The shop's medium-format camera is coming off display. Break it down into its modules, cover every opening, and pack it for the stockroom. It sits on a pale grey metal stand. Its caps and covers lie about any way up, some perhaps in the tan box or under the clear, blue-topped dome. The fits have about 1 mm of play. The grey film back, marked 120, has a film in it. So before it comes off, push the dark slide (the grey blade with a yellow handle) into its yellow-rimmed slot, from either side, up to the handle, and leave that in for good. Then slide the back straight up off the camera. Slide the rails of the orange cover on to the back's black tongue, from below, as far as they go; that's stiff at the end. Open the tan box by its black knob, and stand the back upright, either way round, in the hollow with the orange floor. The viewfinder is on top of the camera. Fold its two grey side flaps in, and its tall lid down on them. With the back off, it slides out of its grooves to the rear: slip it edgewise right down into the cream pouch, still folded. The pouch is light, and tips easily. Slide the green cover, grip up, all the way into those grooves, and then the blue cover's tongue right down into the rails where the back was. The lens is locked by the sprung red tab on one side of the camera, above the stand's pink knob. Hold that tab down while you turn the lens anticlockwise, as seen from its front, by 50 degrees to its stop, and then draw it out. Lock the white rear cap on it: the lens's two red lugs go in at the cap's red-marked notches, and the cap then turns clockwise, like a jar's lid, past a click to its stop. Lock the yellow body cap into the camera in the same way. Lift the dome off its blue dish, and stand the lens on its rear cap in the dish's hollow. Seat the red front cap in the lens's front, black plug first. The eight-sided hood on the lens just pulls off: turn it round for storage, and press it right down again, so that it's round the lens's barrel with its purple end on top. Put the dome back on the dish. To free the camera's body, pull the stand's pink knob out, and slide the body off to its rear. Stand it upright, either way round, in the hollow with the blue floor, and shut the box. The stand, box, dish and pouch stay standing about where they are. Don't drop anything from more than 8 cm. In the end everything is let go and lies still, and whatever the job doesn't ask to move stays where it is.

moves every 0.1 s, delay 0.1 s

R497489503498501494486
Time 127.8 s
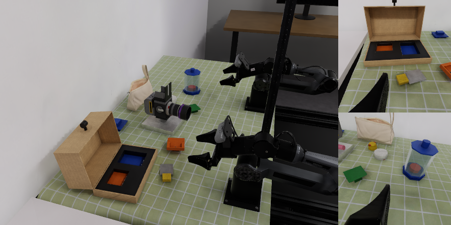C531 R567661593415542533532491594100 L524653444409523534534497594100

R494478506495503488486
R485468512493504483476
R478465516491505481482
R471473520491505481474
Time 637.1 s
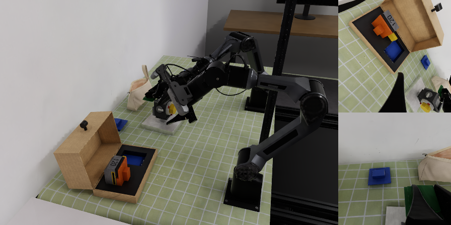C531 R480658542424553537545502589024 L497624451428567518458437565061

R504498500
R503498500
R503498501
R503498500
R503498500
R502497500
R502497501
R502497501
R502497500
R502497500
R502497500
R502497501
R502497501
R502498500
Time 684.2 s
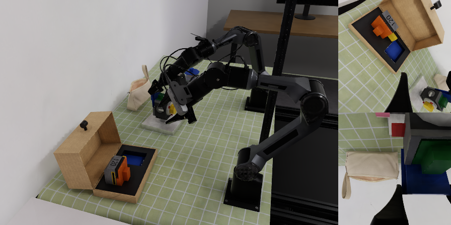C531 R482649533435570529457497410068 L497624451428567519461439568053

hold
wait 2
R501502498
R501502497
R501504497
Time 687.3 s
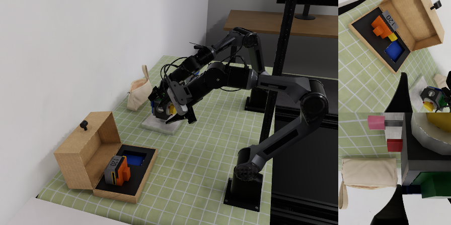C531 R481657532433569528457495410068 L497624451428567519461439568053

R500501499501500500512
R501501500500500500510
R499498504
R498497505
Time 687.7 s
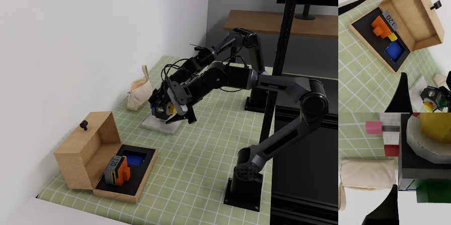C531 R482658531433569528458496409078 L497624451428567519461439568053

R497495505
R497495505
R497495505
R497495505
R497495505
R497495505
R497495503
R497495503
R498496503
R498496503
R498496503
R498496503
R497496503
R498496503
R498496502
R498496502
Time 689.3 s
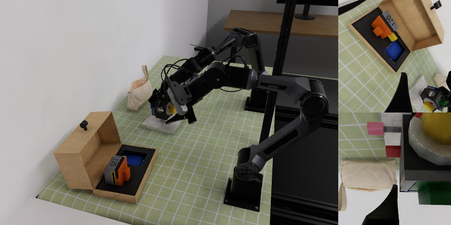C531 R482658531434569528457496410078 L497624451428567519461439568053

R498496502
R498496501
R498496501
R498496501
R498496501
R498496501
R498496501
R498496501
R499496501
R499497500
R499497500
R499497500
R499497500
R499497500
R508488496
R517479492
R525469495498501502500
R530466498496503501500
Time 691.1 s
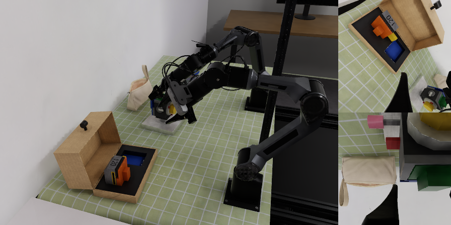C531 R483652531431568527457493410078 L497624451428567519461439568053

R530476508491508500494
R529486515486512499494
R527500518483516497494
R524508519482518495500
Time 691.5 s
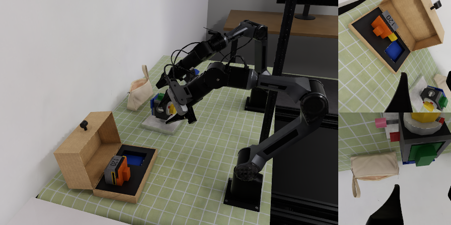C531 R491641533431568524452481414073 L497624451428567519461439568053

R522513517482519494500
R521516515482519494500
R521518513482519494495
R520519512482520493495
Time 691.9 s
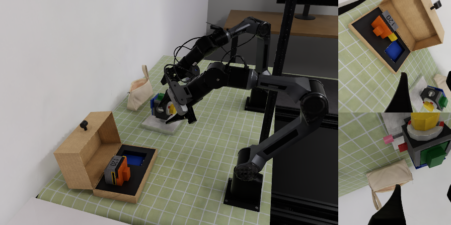C531 R497643539438575523435468431069 L497624451428567519461439568053

R519519510482520493500
R518519508482520493500
R519520507483520493500
R519520506483520493500
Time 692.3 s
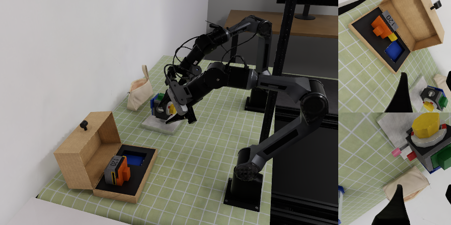C531 R501647544447583519421460453066 L497624451428567519461439568053

R518519505484521493495
R517519504484521493495
R517518503484521493500
R518518503484521492500
